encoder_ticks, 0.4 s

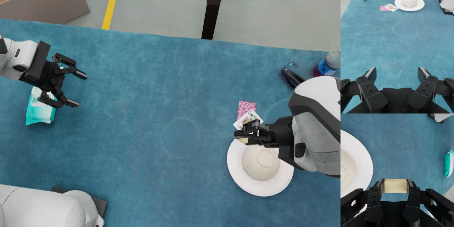R joints 0 -19 -7 -165 45 126 94, 305 -172 156, -6 62 -78, 3 79 62, 41. L joints 6 -6 27 -153 -41 116 101, 331 303 155, 5 -71 -70, -100 -8 1, 76. Camera 81 -21 891, 31 8 -95, 24 -97 0
2045,1829,1964,170,2565,3486,3123,41,2116,1982,2350,307,1580,3366,3202,76

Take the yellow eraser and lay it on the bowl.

2005,1761,2029,123,2451,3561,3235,1,2148,1983,2360,329,1684,3432,3145,76
